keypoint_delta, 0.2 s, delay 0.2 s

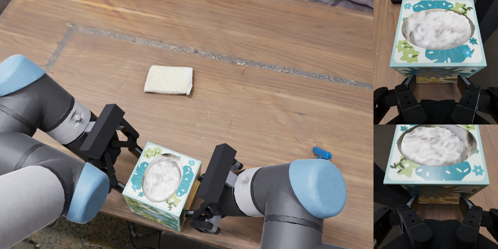R 18 682 210, -53 82 21, 37 1 93, 65. L -111 672 259, 53 82 -21, -37 0 -93, 65. Camera 759, 0 88 48, 100 0 0

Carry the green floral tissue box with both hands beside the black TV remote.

R501501499502501498502502498 L497500501501502505497502497
